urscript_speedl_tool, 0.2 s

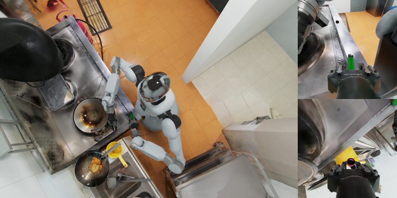R -317 1469 -17, 14 48 -87, 91 -41 -8, 28. L -161 1498 101, -24 63 73, 95 0 32, 47. Camera 1754, 0 98 19, 100 0 0

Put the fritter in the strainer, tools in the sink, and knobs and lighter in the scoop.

speedl(in_tool([-0.106, 0.017, 0.150, -0.22, 0.24, -1.13]), a=5) # right
rq_move(255) # right
speedl(in_tool([0.000, 0.000, 0.000, 0.00, 0.00, 0.00]), a=5) # left
rq_move(141) # left
